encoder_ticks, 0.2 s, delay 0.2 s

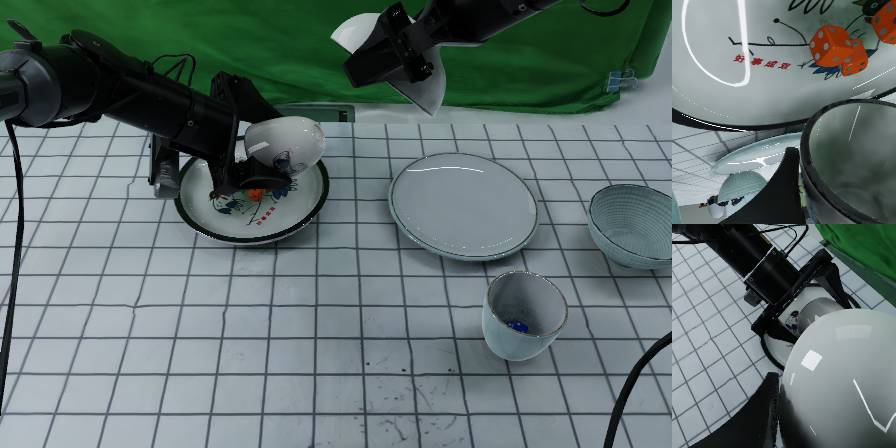R joints 18 113 -106 34 52 -47, 453 -33 249, 33 65 -68, 83 -55 -13, 96. L joints -7 133 -102 -58 51 -63, 518 84 76, 29 -72 -63, 95 13 29, 75. Camera 20 13 505, 67 0 -74, 1 -100 1
2250,3335,843,2440,2634,1510,96,1970,3564,887,1387,2629,1328,75

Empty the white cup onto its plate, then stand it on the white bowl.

2250,3335,843,2440,2634,1510,55,2011,3596,905,1262,2697,1426,35
